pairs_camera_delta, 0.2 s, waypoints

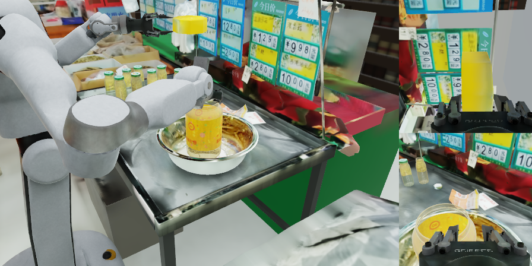R 53 -121 1071, 26 2 97, 96 14 -26, 37. L -120 -461 1284, 100 -3 5, 0 -87 -49, 54. Camera 702, 0 -87 -49

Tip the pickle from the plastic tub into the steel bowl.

R: position x=+6 y=+4 z=+26 rotation rx=+0.1 ry=+0.0 rz=+0.2 grip=-1 | L: position x=+0 y=+0 z=+0 grip=-10
